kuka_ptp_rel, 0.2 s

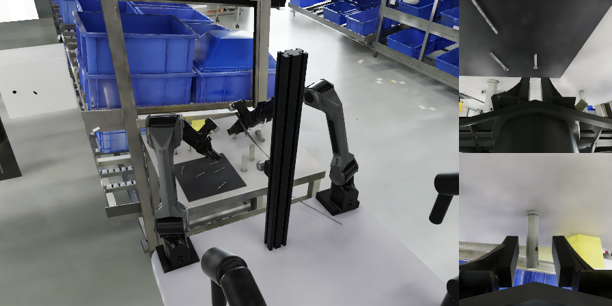R joints 26 110 -67 -45 6 50, 461 -96 44, 68 24 -69, -33 94 0, 36. L joints -21 107 -67 -49 47 97, 330 42 38, 6 -65 -76, 100 9 1, 15. Camera -811 448 870, 77 -31 -56, -38 -93 0

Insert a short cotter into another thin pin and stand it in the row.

R: PTP_REL {A1 0.07, A2 1.20, A3 -0.07, A4 -9.81, A5 -0.59, A6 10.02}
R: GRIP(36.3)
L: PTP_REL {A1 0.08, A2 0.84, A3 0.96, A4 -1.42, A5 -1.10, A6 2.05}
L: GRIP(16.0)
